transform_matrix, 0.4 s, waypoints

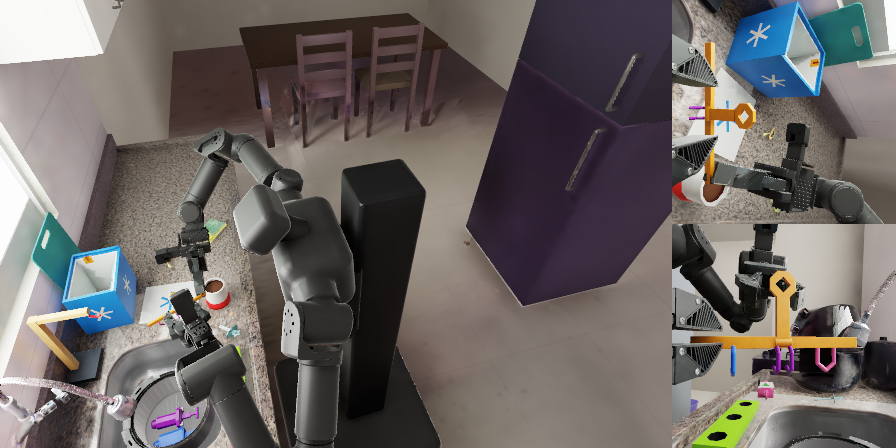R 297 -128 177, -5 100 -1, 4 -1 -100, 12. L 342 -36 236, 37 -83 -42, -91 -41 -1, 46. Camera 96 690 1164, -19 -70 -69, -96 26 0
right matrix: 0.998 0.040 -0.055 0.297 0.055 -0.012 0.998 -0.128 0.040 -0.999 -0.014 0.177; gripper: 0.012
left matrix: 0.167 -0.913 0.371 0.342 -0.387 -0.407 -0.828 -0.036 0.907 -0.005 -0.421 0.236; gripper: 0.046

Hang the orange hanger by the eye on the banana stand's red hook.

right matrix: 0.999 0.016 -0.040 0.296 0.041 -0.003 0.999 -0.121 0.016 -1.000 -0.003 0.178; gripper: 0.000
left matrix: 0.167 -0.913 0.372 0.341 -0.387 -0.408 -0.827 -0.036 0.907 -0.005 -0.421 0.236; gripper: 0.045
